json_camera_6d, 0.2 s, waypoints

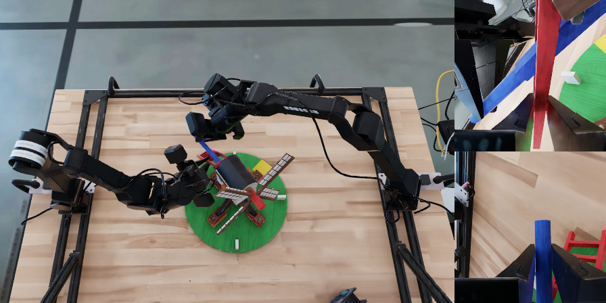R -75 -33 1008, -65 47 60, 69 3 72, 12. L -59 29 989, 58 -54 61, 46 84 29, 9. Camera 1022, -1 -41 -91
{"right": {"position": [-0.075, -0.033, 1.008], "rotation": [-0.320, -0.883, 0.344, 0.691, 0.032, 0.722], "gripper": 0.012}, "left": {"position": [-0.059, 0.029, 0.989], "rotation": [0.669, -0.112, -0.735, 0.463, 0.837, 0.293], "gripper": 0.009}}

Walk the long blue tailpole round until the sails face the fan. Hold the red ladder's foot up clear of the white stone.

{"right": {"position": [-0.083, -0.026, 1.005], "rotation": [-0.372, -0.864, 0.340, 0.675, 0.000, 0.738], "gripper": 0.009}, "left": {"position": [-0.063, 0.037, 0.988], "rotation": [0.662, -0.179, -0.728, 0.519, 0.810, 0.273], "gripper": 0.005}}
